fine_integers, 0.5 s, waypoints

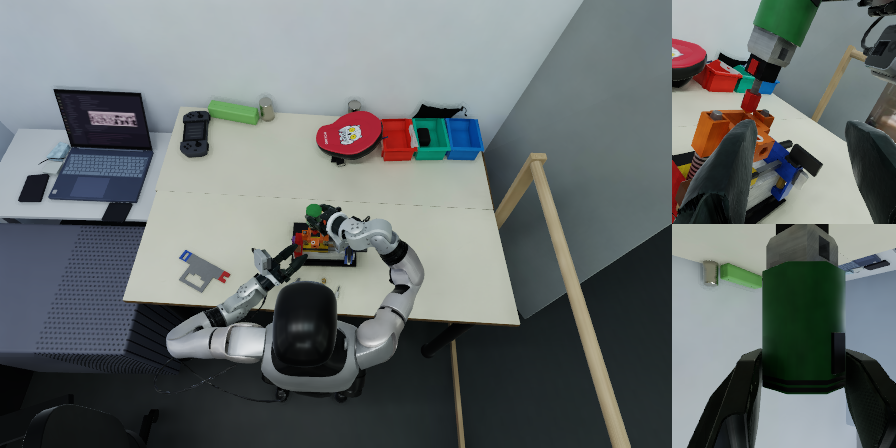R 335 13 278, 60 63 -49, -72 69 1, 40. L 260 53 192, 69 -70 17, -70 -58 41, 48. Camera -155 -40 1126, 48 0 -88, 3 -100 2
33491,1329,27792,-8292,19484,4953,3990,26034,5292,19159,15745,-2872,15504,4797

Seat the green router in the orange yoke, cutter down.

33791,1156,25203,-8386,19563,4794,0,26024,5265,19186,15723,-2875,15500,4812
